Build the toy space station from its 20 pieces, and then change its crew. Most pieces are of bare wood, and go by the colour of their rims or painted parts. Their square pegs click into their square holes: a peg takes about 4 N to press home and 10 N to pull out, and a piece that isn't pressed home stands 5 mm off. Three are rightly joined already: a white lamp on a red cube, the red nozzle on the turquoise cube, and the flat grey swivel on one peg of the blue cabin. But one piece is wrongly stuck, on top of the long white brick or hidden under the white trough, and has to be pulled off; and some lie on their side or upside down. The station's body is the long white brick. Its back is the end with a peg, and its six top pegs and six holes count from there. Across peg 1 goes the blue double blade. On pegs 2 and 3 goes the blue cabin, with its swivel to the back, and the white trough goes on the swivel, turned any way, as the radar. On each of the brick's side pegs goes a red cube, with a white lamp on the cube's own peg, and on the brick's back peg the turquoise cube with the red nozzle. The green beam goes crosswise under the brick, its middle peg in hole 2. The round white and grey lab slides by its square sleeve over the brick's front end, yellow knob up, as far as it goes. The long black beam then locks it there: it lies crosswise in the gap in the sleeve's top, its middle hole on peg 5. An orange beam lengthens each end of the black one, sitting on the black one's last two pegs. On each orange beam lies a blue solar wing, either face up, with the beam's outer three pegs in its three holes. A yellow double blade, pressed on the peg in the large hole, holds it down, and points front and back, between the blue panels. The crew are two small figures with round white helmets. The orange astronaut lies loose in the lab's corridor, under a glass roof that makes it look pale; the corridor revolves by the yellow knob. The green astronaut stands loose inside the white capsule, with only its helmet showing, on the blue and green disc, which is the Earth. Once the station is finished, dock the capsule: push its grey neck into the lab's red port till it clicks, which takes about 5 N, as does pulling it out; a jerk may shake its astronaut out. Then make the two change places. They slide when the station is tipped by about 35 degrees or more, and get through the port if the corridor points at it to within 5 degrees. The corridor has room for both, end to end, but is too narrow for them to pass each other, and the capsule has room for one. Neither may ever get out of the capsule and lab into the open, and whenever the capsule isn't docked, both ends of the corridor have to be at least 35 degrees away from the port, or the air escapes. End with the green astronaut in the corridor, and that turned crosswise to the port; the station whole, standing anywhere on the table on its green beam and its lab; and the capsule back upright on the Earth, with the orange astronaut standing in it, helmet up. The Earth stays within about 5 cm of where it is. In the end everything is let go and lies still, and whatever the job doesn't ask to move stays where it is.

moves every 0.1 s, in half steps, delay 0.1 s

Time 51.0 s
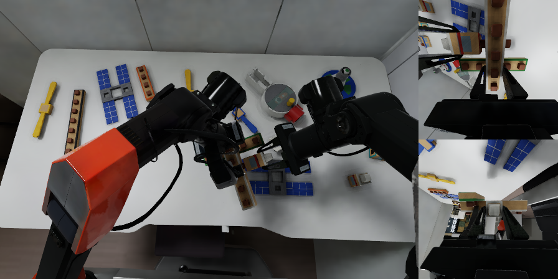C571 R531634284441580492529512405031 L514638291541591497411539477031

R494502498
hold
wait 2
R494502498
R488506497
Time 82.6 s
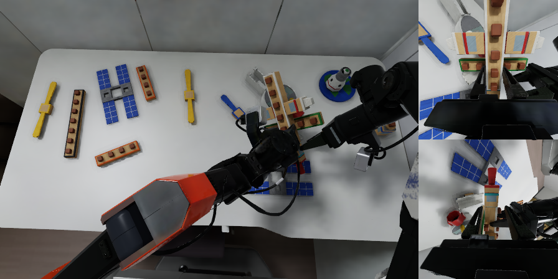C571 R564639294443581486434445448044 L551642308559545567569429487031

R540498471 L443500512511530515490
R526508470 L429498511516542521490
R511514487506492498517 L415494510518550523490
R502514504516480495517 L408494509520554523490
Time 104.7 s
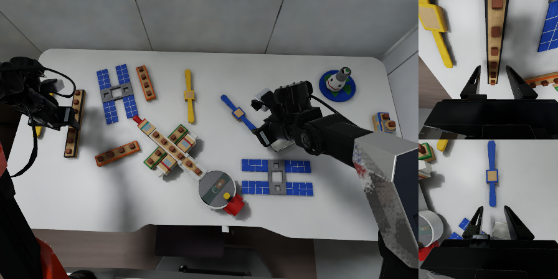C571 R537657314470587540579499561042 L397665316499600501600501502053

L502528498
L502522500
L502514500
L504510500
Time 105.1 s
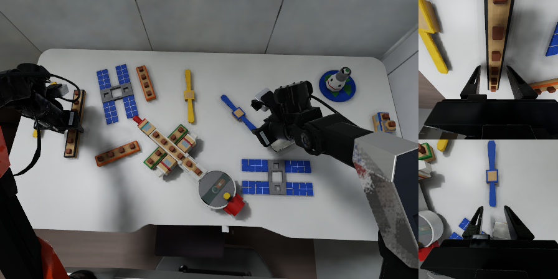C571 R537657314470587540579499561042 L397669316500600501600500502053

L504506500498500498460
L504502500498500498460
L502502500500500500461
L502502500500500500470
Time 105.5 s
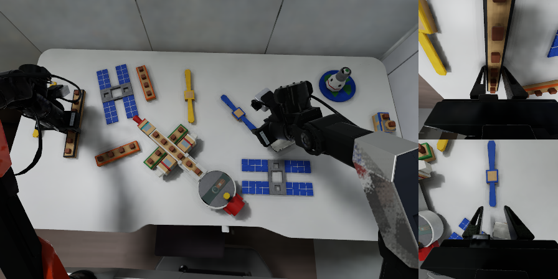C571 R537657314470587540579499561042 L397670316500600500600500502031

L502500500500500500470
L502500500500500500470
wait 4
L500478500
L498456502
L520434495502506500490
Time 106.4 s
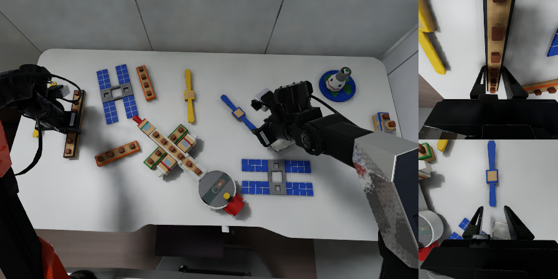C571 R537657314470587540579499561042 L398668315500600498600500503031

L542420493506514502490
L584418476506526502490
L614426462504532502490
L627440453502536500490
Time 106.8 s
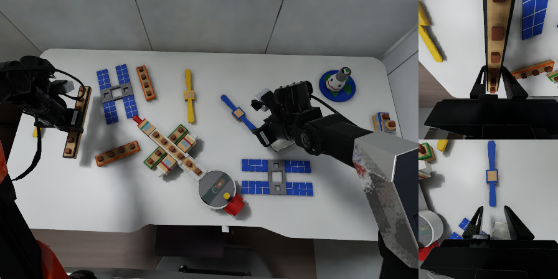C571 R537657314470587540579499561042 L411656310500600498599500490031

L625446453504534500490
L621456453504532502490
L621462455506532502490
L625468455506534500490
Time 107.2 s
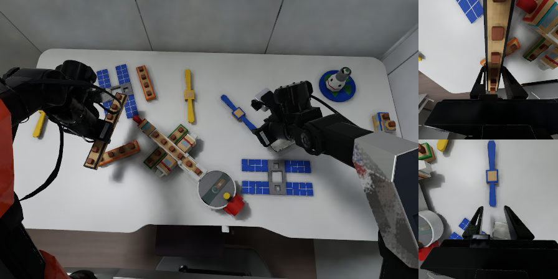C571 R537657314470587540579499561042 L435649301499600498595500469031

L627474453504534498490
L627480451502534498490
L625486449502532500490
L623494449502532500490
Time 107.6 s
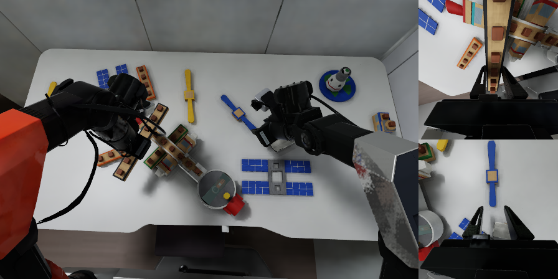C571 R537657314470587540579499561042 L459646291500600499587500450031

L623500453502534500490
L603516458500528500490
L588532466500524500490
L545540483500514502490
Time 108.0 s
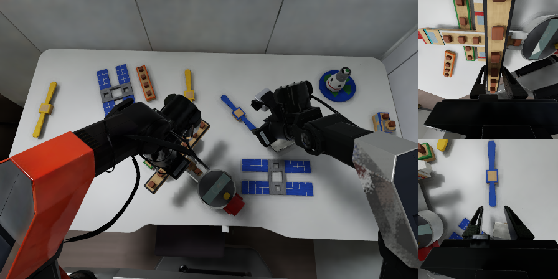C571 R537657314470587540579499561042 L479647283501600501576500435031

L516540497
L496524502
L496510502
L496500506
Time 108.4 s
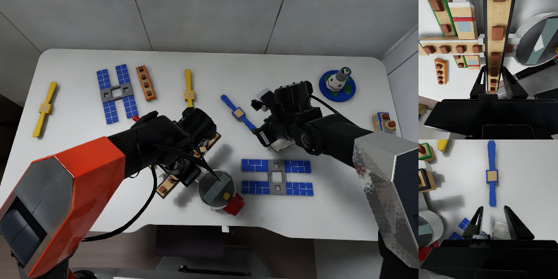C571 R537657314470587540579499561042 L482653281499600500574500433031

L498498506
L498498506
L498498506
L498498504
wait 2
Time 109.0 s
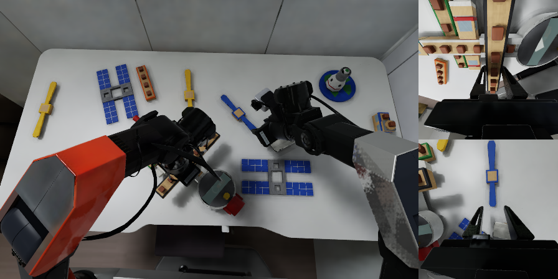C571 R537657314470587540579499561042 L481653282499600500574501433031

hold
L500506500
L498512500500498498490
L496512498
L496510496
L498508496
